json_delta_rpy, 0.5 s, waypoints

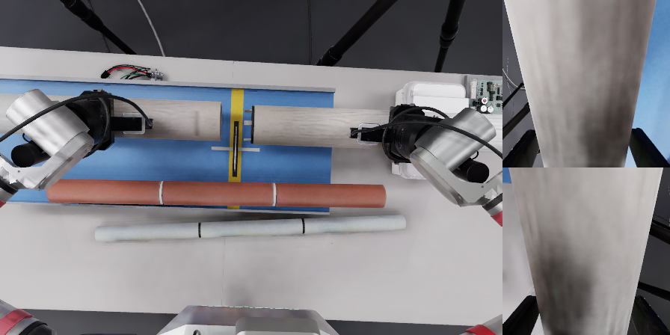R 393 -317 235, 19 0 -98, 98 1 19, 86. L 389 328 239, 19 0 -98, -98 -1 -19, 85. Camera 309 23 1095, -1 -2 -100, 5 -100 2

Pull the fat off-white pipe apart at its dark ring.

{"right": {"position": {"x": 26.5, "y": -2.3, "z": -1.7}, "rotation": {"roll": 0.1, "pitch": -0.4, "yaw": -0.1}, "grip": 0.85}, "left": {"position": {"x": 23.9, "y": -2.0, "z": -2.9}, "rotation": {"roll": -0.2, "pitch": -0.1, "yaw": -0.1}, "grip": 0.85}}
